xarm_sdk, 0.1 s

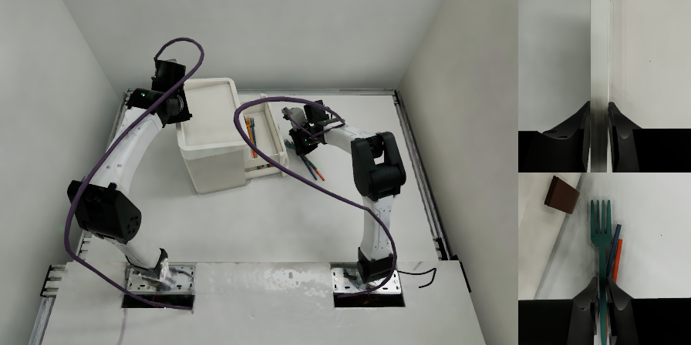R 452 -134 25, 40 35 -85, 64 -77 -2, 6. L 415 254 262, 69 18 -70, 26 -97 0, 15. Camera -175 12 950, 50 0 -87, 1 -100 0
right.set_servo_cartesian([452.3, -134.4, 25.4, -178.7, -32.1, 39.0])
right.set_gripper_position(56)
left.set_servo_cartesian([414.9, 254.1, 262.1, -179.8, -45.5, 14.6])
left.set_gripper_position(145)

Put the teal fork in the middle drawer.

right.set_servo_cartesian([455.5, -136.1, 79.7, -179.4, -33.1, 39.4])
right.set_gripper_position(0)
left.set_servo_cartesian([415.9, 253.9, 256.3, -179.6, -44.1, 14.5])
left.set_gripper_position(0)
